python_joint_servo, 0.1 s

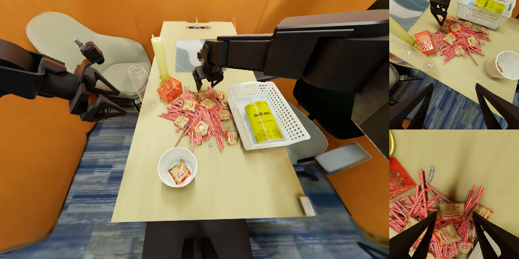R joints -81 12 101 -64 -100 -30 63, 681 -41 53, 11 9 -99, 35 -94 -5, 70. L joints 67 -75 -73 119 82 -18 -50, 464 226 187, 29 -55 -79, -88 -47 1, 82. Torso joints 120. Base. Camera 221 24 443, 51 -2 -86, -2 -100 1
right.servo_j([-1.408, 0.211, 1.758, -1.116, -1.740, -0.532, 1.099])
right.gripper.move(0.070)
left.servo_j([1.174, -1.304, -1.280, 2.082, 1.432, -0.315, -0.875])
left.gripper.move(0.082)
torso.move(0.120)
base.move(0.000, 0.000, 0.000)

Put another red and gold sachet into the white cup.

right.servo_j([-1.400, 0.207, 1.758, -1.106, -1.739, -0.528, 1.092])
right.gripper.move(0.071)
